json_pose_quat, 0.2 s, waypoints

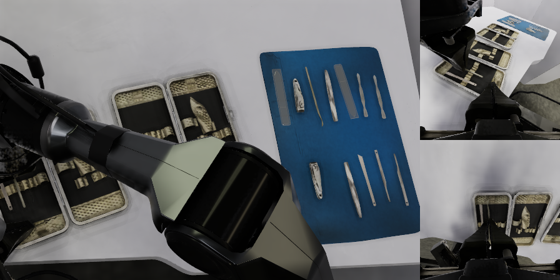R 249 45 35, 1 1 -100, 35 -94 -1, 2. L 171 29 18, 49 -63 -60, -73 -68 11, 0. Camera 2 -13 851, 32 -23 -92, -6 -97 22
{"right": {"position": [0.249, 0.045, 0.035], "rotation": [0.005, -0.984, -0.179, -0.004], "gripper": 0.002}, "left": {"position": [0.171, 0.029, 0.018], "rotation": [0.224, 0.830, -0.334, 0.386], "gripper": 0.000}}

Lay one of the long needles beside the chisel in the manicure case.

{"right": {"position": [0.244, 0.047, 0.039], "rotation": [0.005, -0.984, -0.176, 0.001], "gripper": 0.000}, "left": {"position": [0.169, 0.034, 0.009], "rotation": [0.212, 0.840, -0.335, 0.370]}}
